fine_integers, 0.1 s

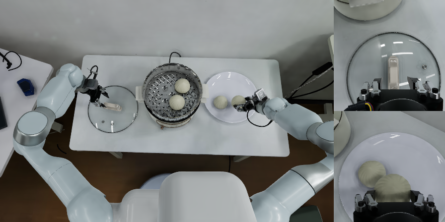R 554 -350 83, 42 29 -86, 57 -82 0, 70. L 536 357 108, -5 -30 -95, -98 17 0, 55. Camera 76 22 1345, 32 1 -95, 2 -100 -1
55375,-35042,8340,-27531,-8682,-7500,7040,53638,35704,10836,18592,-22159,2875,5483

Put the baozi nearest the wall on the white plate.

55158,-35427,6560,-27549,-8672,-7449,6808,53645,35706,10847,18597,-22153,2878,5520
